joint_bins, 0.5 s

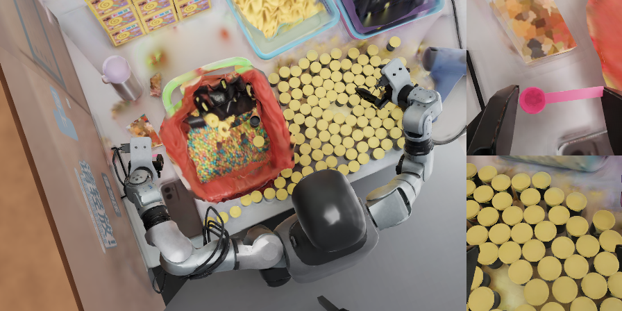R joints -30 -44 -30 -20 -10 77 80, 303 -270 170, 70 34 -62, 38 -92 -8, 82. L joints -120 96 -126 15 -87 33 -28, 313 327 125, 52 -16 -84, -31 -95 -1, 49. Camera 84 178 1325, 13 -5 -99, -34 -94 0

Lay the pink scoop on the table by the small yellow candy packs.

128 128 128 128 128 128 128 255 120 132 116 126 123 125 133 132
